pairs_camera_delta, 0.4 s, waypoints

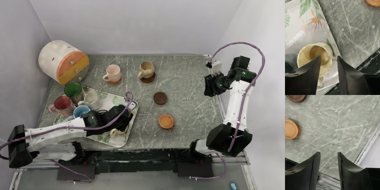R 337 -22 857, -30 -1 95, 88 -38 28, 32. L -87 132 862, 42 -10 90, 77 56 -30, 30. Camera 958, 4 -51 -86

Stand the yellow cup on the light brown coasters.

R: position x=+0 y=+0 z=+0 grip=-1 | L: position x=+1 y=+25 z=+42 rotation rx=+1.5 ry=-0.1 rz=-1.9 grip=+1
